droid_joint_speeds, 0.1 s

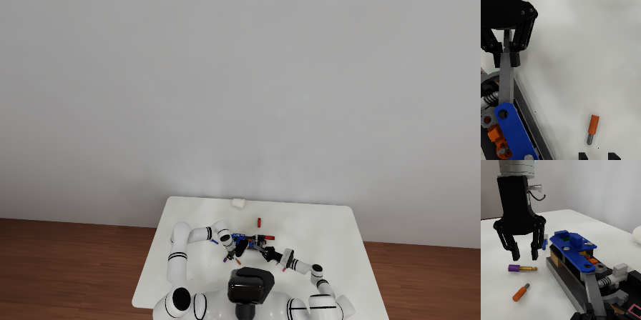R joints 4 105 -114 -52 129 52 -125, 320 -97 70, 44 80 -41, 88 -48 0, 14. L joints -68 -91 158 77 -85 -57 56, 287 75 74, 2 -11 -99, -84 53 -8, 30. Camera -51 22 1338, 66 3 -75, 4 -100 0

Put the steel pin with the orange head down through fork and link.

[0.00, 0.00, 0.00, 0.00, 0.00, 0.00, 0.00, 1.00, -0.45, -0.34, 0.16, -0.24, 0.13, -0.33, -0.01, 0.50]
